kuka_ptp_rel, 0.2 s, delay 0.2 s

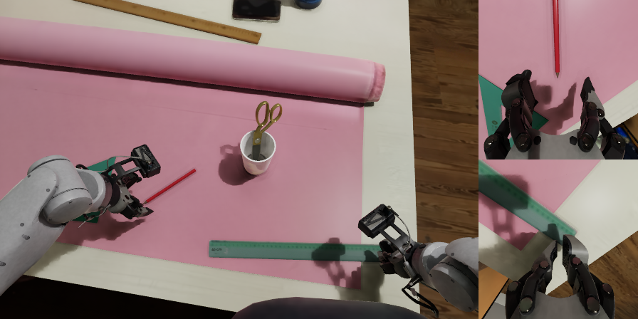R joints 72 -64 -96 -131 30 -3 9, 328 -259 44, 24 20 -95, 65 -76 0, 7. L joints 54 -20 -59 -109 15 -22 -70, 402 309 50, 24 -28 -93, -76 -65 0, 70. Camera 181 52 855, 39 4 -92, 9 -100 0

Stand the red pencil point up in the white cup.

R: PTP_REL {A1 0.06, A2 -0.04, A3 0.08, A4 -0.08, A5 0.04, A6 -0.13, A7 0.12}
R: GRIP(6.1)
L: PTP_REL {A1 -0.62, A2 -1.06, A3 0.65, A4 0.57, A5 0.55, A6 -0.01, A7 -1.30}
L: GRIP(69.8)
